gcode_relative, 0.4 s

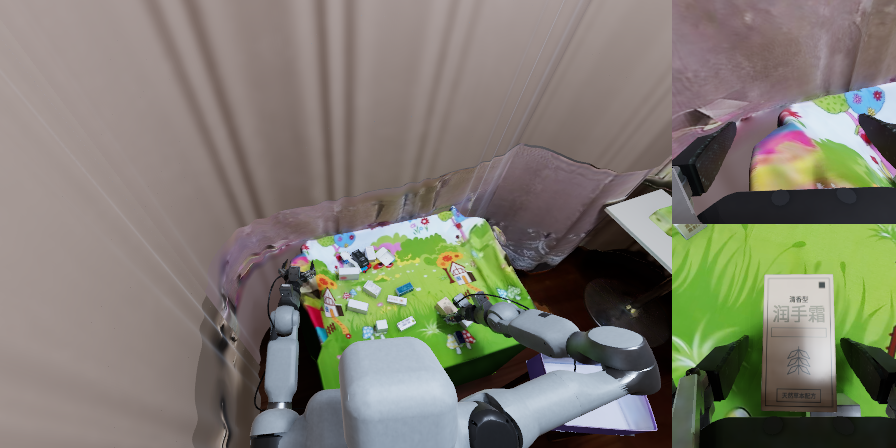R 450 -388 28, 44 24 -86, 49 -87 1, 82. L 664 204 158, 95 -14 -26, -14 -99 1, 100. Camera -63 73 1290, 62 -2 -78, -6 -100 -3

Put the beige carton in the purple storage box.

T1 G91 G1 X0.9 Y-0.4 Z0.6 A0.3 B0.3 C-0.1 S10.6
